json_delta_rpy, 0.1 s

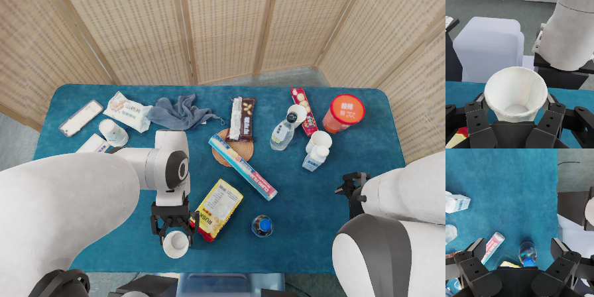R 328 -244 305, 0 1 -100, -100 1 0, 85. L 227 141 96, -81 -9 -58, -14 99 3, 65. Camera 244 13 849, 36 3 -93, 11 -99 1

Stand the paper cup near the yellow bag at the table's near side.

{"left": {"position": {"x": -0.2, "y": 0.0, "z": -0.6}}}
